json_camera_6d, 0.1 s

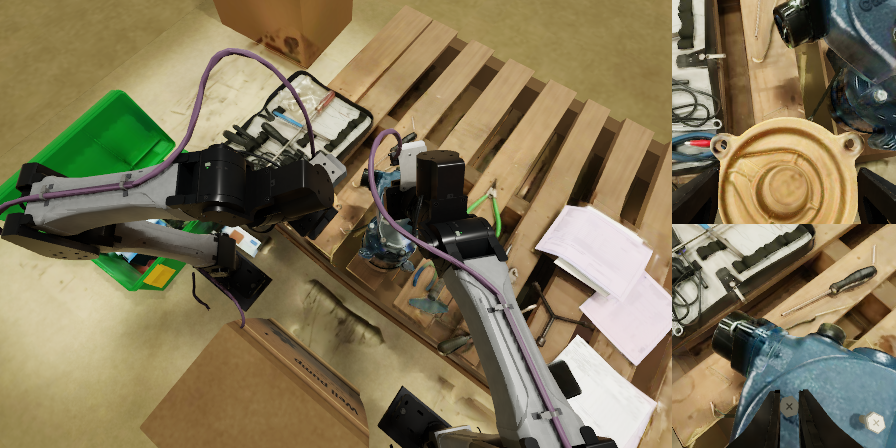R 126 -78 597, -15 -42 90, 98 -20 7, 9. L -35 -44 558, 40 -10 91, 69 69 -23, 70. Camera 768, 0 -32 -95
{"right": {"position": [0.126, -0.078, 0.597], "rotation": [-0.150, -0.886, -0.439, 0.977, -0.201, 0.071], "gripper": 0.009}, "left": {"position": [-0.035, -0.044, 0.558], "rotation": [0.604, -0.719, -0.345, 0.689, 0.688, -0.227], "gripper": 0.070}}

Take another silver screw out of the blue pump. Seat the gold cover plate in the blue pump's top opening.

{"right": {"position": [0.128, -0.078, 0.600], "rotation": [-0.149, -0.890, -0.432, 0.978, -0.197, 0.068], "gripper": 0.000}, "left": {"position": [-0.035, -0.044, 0.557], "rotation": [0.604, -0.719, -0.345, 0.690, 0.688, -0.226], "gripper": 0.060}}
